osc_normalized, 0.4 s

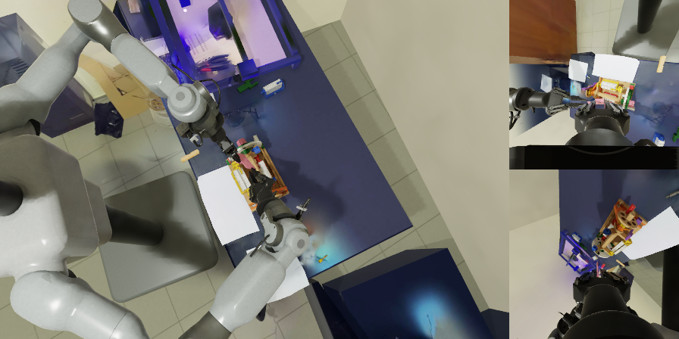R 548 -62 310, -2 79 -62, -70 -46 -56, 14. L 518 -5 313, 25 -40 -88, -20 87 -45, 27. Camera 461 -308 1344, 9 23 -97, 93 -36 0

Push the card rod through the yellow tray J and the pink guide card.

[0.001, -0.062, 0.049, 0.000, -0.001, -0.001, 0.68, 0.000, 0.000, 0.000, 0.000, 0.000, 0.000, 1.00]
